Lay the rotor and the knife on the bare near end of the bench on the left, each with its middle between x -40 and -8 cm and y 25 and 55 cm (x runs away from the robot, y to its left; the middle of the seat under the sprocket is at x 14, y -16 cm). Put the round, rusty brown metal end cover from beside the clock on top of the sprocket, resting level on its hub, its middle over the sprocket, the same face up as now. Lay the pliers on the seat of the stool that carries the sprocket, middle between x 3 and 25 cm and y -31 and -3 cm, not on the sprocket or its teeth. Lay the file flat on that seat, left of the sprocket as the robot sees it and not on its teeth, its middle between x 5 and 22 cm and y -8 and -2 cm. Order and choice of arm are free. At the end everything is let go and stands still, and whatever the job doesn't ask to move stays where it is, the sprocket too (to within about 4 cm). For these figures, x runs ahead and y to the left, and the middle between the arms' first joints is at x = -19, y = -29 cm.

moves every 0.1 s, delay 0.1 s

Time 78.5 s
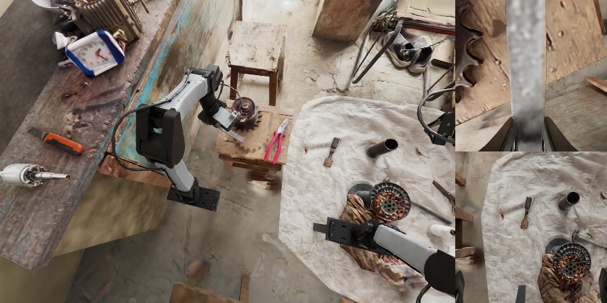C571 R620621299515587547596498473098 L471682343510599488442496419021

L509520509502505493490
L509515508501503494490
L509512507501502494490
L509510507501502494490
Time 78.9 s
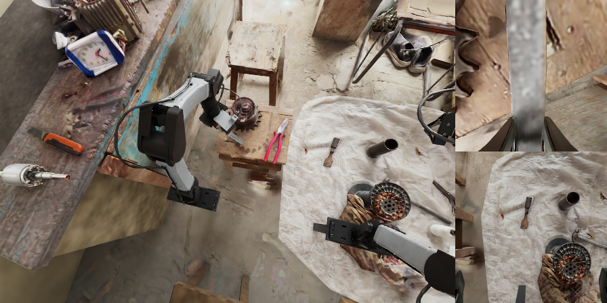C571 R620621299515587547596498473098 L471687343510599489439497421021

L509511506500502494490
L508512505499502494490
L508509505500501494490
L508508504500501494490
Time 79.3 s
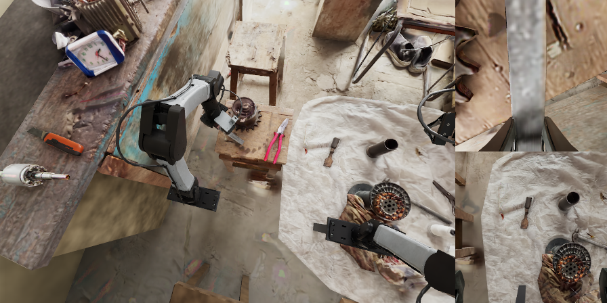C571 R620621299515587547596498473098 L471690344510599490438498422021

L509508504500501494490
L509508504500501494490
L509506504499501494490
L509504503499501495490
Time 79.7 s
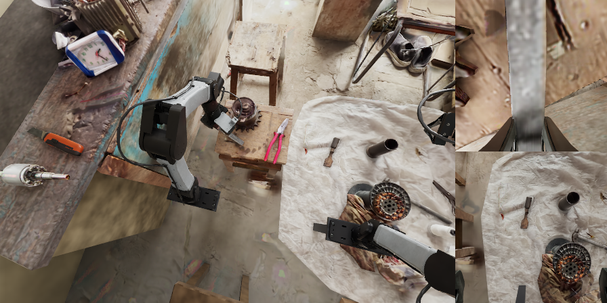C571 R620621299515587547596498473098 L471692344510599490438499422021

L509502504499501495490
L509501504499501494490
L509501504499501494490
L509500504500501495490
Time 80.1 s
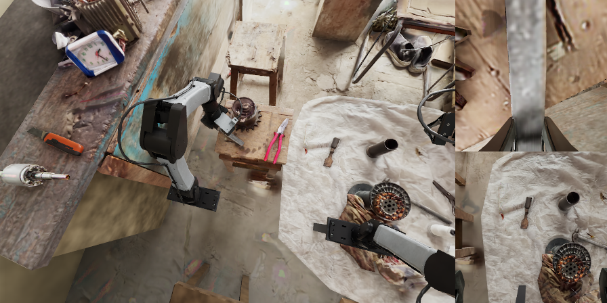C571 R620621299515587547596498473098 L471693344511599489437498422021

L507498504501500496490
L505497505501500497490
L504497504
L502498503
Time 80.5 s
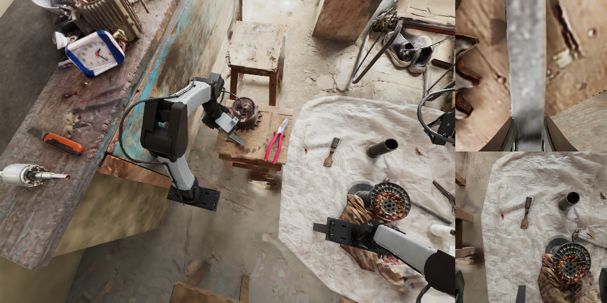C571 R620621299515587547596498473098 L473693344514598489437500422021

hold
L499501498
L499501498
L499501499
L499501499
L499501499
hold
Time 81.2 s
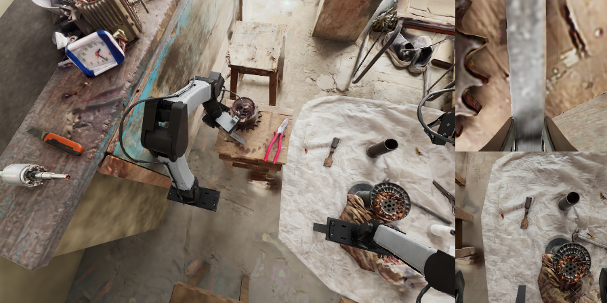C571 R620621299515587547596498473098 L474693345515598489437501423021

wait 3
L499503499
L499506499
L499507499
L499507499
L499505499
L499505498
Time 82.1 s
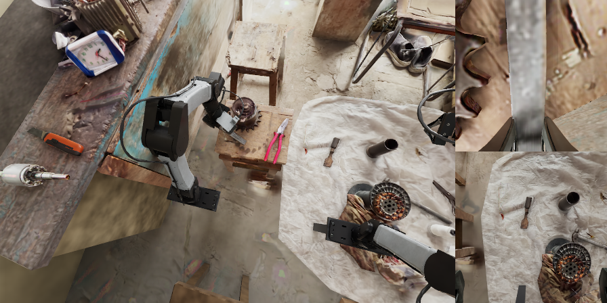C571 R620621299515587547596498473098 L474693345515598489437501423021

L499504498
L498504498
L499504498
L499503498
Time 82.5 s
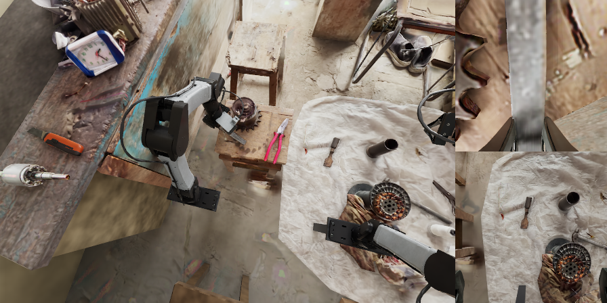C571 R620621299515587547596498473098 L474694345515598489437501423021

hold
hold
hold
L499499501501500500514
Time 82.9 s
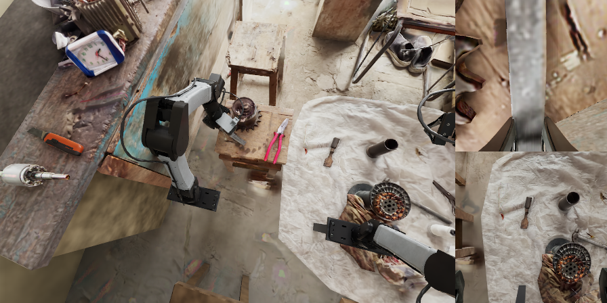C571 R620621299515587547596498473098 L473695345515598489437501423021

L499499500500500500513
L499499500500500500512
hold
hold
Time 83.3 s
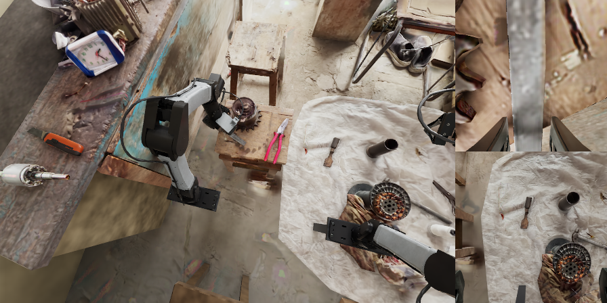C571 R620621299515587547596498473098 L473695345515598489437501422031

hold
L500487500
L500475501
L498457505501497500500
L498442510502494500500
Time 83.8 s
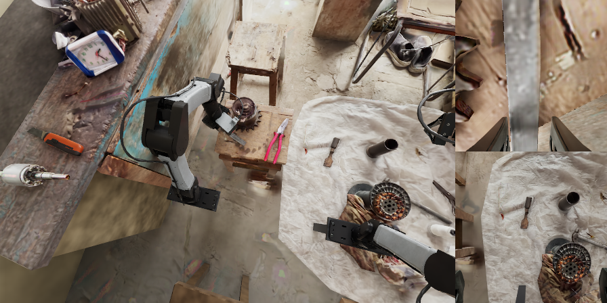C571 R620621299515587547596498473098 L473693345515598487437499422031

L495437513502490500500
L493439511500487500500
L491448508498485500500
L491454507497484500500
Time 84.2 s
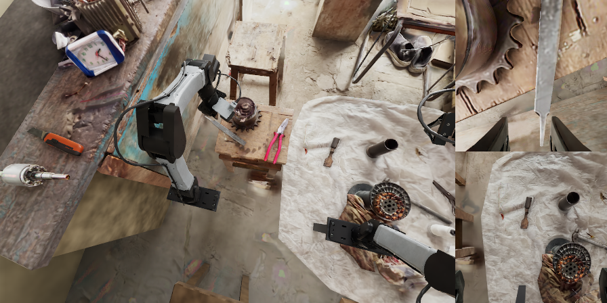C571 R620621299515587547596498473098 L472675352516598494444504418031

L492461506496484500500
L494467506496484500500
L495476505495486500500
L496482504494487500500
